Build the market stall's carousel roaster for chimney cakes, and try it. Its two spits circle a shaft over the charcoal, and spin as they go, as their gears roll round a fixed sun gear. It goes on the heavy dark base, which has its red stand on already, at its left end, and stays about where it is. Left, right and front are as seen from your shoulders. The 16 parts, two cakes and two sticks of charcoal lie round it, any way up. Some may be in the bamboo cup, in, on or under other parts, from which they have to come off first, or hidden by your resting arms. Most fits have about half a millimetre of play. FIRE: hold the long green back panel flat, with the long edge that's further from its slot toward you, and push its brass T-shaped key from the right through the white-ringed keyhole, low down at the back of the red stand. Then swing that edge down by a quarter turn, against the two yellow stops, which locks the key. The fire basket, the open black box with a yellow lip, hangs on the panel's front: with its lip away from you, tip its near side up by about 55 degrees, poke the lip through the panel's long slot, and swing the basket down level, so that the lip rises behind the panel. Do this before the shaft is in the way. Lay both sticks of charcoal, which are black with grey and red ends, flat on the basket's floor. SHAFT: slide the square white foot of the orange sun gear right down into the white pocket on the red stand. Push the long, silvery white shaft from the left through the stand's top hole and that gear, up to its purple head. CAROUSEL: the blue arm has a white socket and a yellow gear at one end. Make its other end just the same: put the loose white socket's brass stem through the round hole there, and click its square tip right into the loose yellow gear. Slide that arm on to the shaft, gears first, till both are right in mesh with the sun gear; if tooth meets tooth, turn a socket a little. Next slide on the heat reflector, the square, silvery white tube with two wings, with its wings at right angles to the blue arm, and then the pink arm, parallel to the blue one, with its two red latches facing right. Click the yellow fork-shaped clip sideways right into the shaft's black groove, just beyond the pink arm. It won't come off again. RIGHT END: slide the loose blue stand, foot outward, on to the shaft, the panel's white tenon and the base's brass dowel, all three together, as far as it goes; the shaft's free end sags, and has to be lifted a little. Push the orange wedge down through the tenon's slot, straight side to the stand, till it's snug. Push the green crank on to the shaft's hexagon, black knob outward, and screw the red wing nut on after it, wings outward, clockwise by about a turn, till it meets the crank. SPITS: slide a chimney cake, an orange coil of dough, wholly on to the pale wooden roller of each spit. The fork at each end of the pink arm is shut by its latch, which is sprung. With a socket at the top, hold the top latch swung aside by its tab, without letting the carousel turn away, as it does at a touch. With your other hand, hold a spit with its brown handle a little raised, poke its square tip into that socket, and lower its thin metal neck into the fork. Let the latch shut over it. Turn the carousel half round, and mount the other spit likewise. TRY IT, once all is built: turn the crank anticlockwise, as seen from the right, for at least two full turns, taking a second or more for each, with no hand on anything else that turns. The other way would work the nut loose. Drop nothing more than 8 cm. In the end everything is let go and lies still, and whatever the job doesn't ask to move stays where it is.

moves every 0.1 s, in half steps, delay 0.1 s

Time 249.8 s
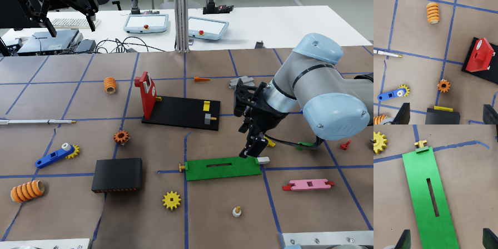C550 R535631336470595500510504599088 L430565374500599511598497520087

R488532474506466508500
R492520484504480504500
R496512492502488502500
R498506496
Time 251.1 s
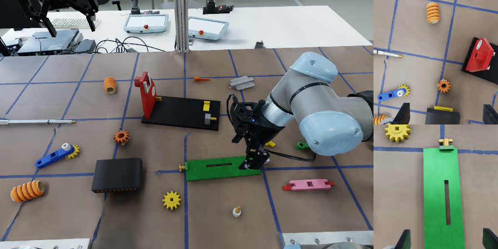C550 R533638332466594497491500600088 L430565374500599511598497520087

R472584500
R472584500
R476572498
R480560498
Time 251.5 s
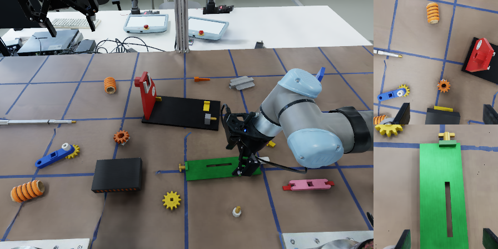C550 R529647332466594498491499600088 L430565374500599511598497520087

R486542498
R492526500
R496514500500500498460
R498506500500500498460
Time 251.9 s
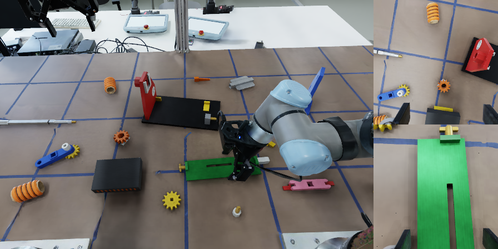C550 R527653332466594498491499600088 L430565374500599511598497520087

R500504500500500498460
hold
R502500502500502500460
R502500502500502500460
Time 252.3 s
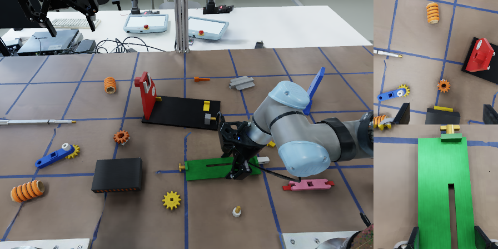C550 R527654332467594498491499600068 L430565374500599511598497520087

R502500500500502500460
R502500500500500500460
hold
hold
R502482500 L510500508496492500460
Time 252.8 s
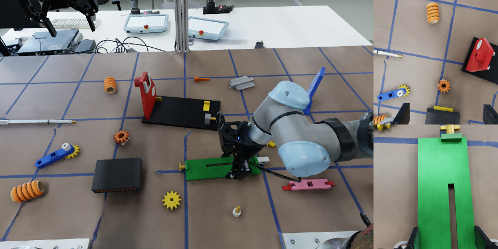C550 R527654332467594498492499600068 L430565374500599511598497520087

R502462500 L522500518490484498460
R498440506 L548500538478464498460
R496420514502502500490 L572498559468446496490
R486426542502504500490 L593504575458430496460
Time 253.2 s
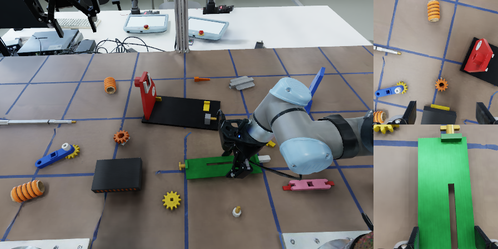C550 R527651332467594497491500600068 L433565377501600507596497527066

R477436566502508500490 L607510587452420496471
R463448610502512500490 L615534593448414500482
R449458646504516502490 L619558595446412502482
R439464674504518502490 L619596593446414506493
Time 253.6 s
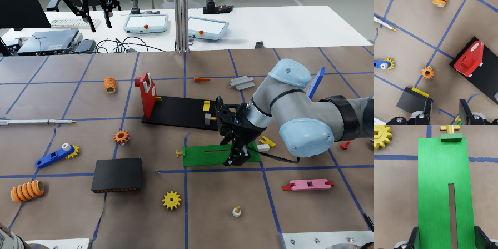C550 R525643340467594499494499600068 L445566387503599489583504555033

R432466693504520502490 L617628591446416510500
R428468703504520502490 L611656585448422514500
R426468709504520500490 L603676581450428516500
R426470703504520500490 L595688575452434518500
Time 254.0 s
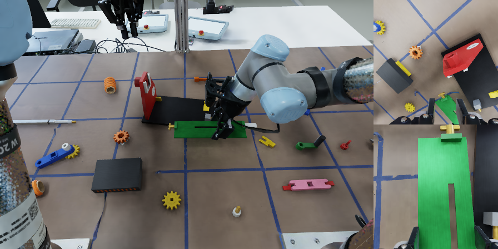C550 R516638365466594504503497600068 L460582399508594467556523580029

R428470699504520500490 L591696571454438518500
R435476677504518500490 L583692565458444518500
R441480660504516500490 L578686561460448516500
R451498622502512500490 L568662551466456514500
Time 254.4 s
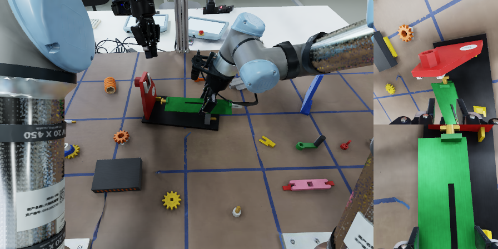C550 R508635385467594508510495599068 L470602407512588454535540585029

R459514592502510500490 L558640542470462512500
R470528558500506502490 L544610532478470510500
R476534536 L536586524482478508500
R484528520 L524556516488486506500
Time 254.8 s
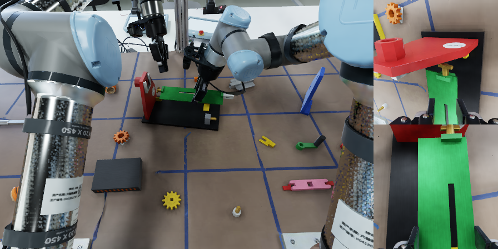C550 R503637398467594510514495599068 L477620412516582445519552583029

R490518510 L514534510492490504500
R494510506 L508518506496494502500
R498502504 L504510502
L502506500
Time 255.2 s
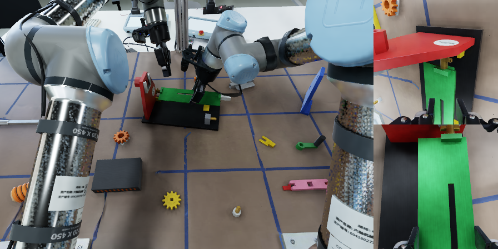C550 R502640399467594510515495599068 L479625414517580443513556582029

L502504500
hold
hold
hold
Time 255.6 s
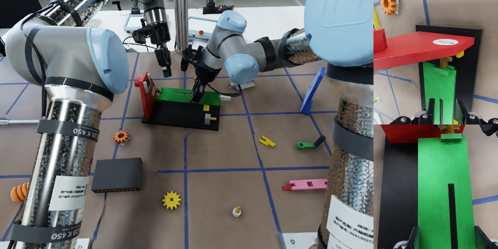C550 R502639399466594510515495599068 L479625414517580443513556582029

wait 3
R496500500494500500490
R492500500490500500490
R486500500488500500490
R482504500488500500490
R482504500492500500490
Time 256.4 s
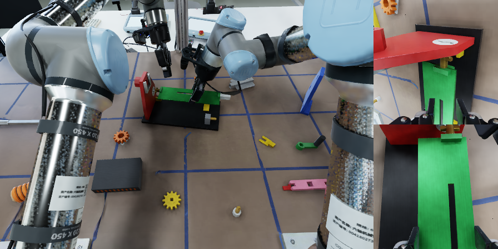C550 R501639400466594507515498599068 L479626414517580442513556582029

R482504502
R486504500
R490502500
R494502500
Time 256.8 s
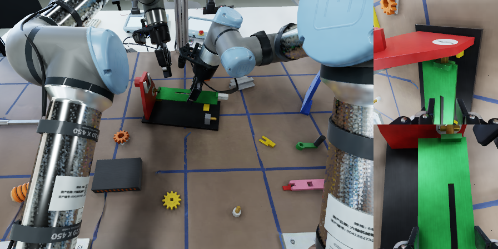C550 R499639400466594505515500599068 L479626414517580442513556582029

R494502500
R496502500
R496502498
R496502498
R496502498
R500502498
R504502498
R504502498
R504502498
R504502498
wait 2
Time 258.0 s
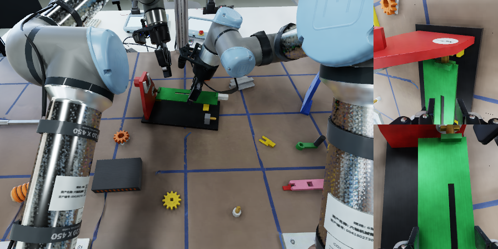C550 R499640400466594504515501599068 L479625414517580442513556582029

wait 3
R496498500502500498490
R492500502
R490500502
R488500502
R490500502
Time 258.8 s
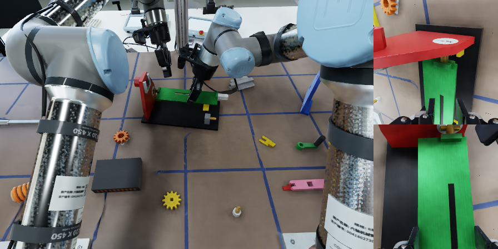C550 R499639400467594505515500599068 L479625414517580442513556582029

R492502502
R494502502
R496502500
R498502500
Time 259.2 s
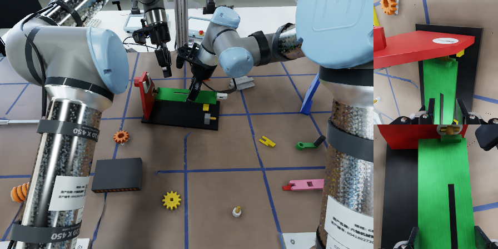C550 R498639400467594505515499599068 L479625414517580442513556582029

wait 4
R494502502
R486502502
R478502504
R474500504
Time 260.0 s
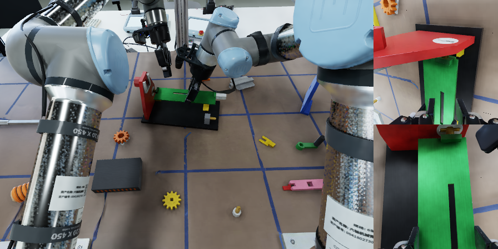C550 R497639400467594505515500599068 L479625414517580442513556582029

R478500504
R486500502
R492500502
R496498502
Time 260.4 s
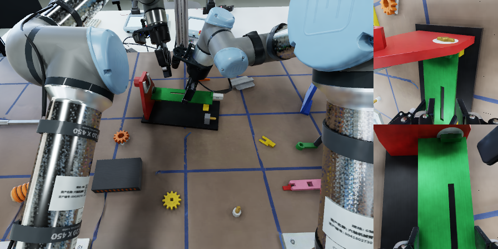C550 R495640400467594505515500599068 L479625414517580442513556582029

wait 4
R500500502510500498490
R500502502522500496490
R500504504540500494490
R502502504556500492490
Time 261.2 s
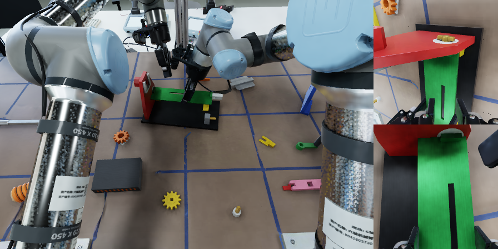C550 R494640401468594508515496599068 L479625414517580442513556582029

R502502506568500491490
R502500506574500489490
R502498506578500489490
R502498506580500489490
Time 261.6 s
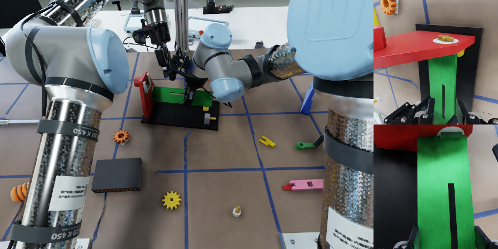C550 R494641402472590532514471595068 L479625414517580442513556582029

R502500506580498489490
R502500504580498489490
R502500504576498489490
R502498502572500489490
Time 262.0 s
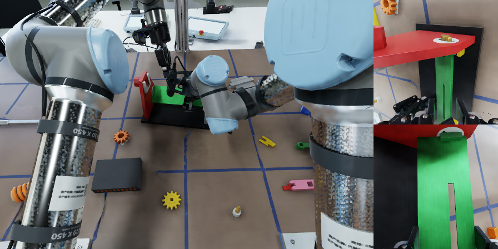C550 R494641403476576560512440580068 L479625414517580442513556582029

R502498500560500490490
R502500498550500492490
R500500496534500494490
R500502496520500496490
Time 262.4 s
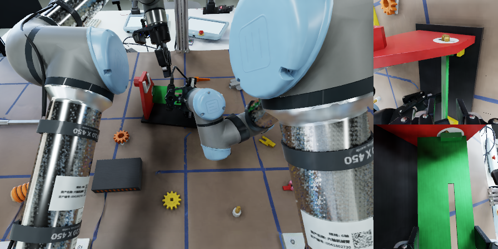C550 R495641404478558578509421561068 L479625414517580442513556582029

R500502496510500498490
R500502496
R500502498
R500502498
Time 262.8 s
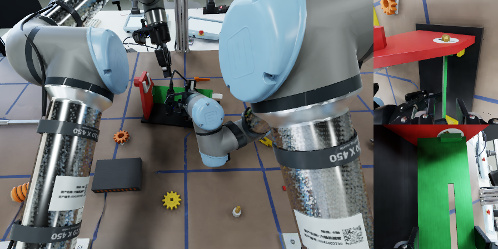C550 R495641404479553582508417556068 L479625414517580442513556582029

hold
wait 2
L508512492
L516524484502500498500
L524536474
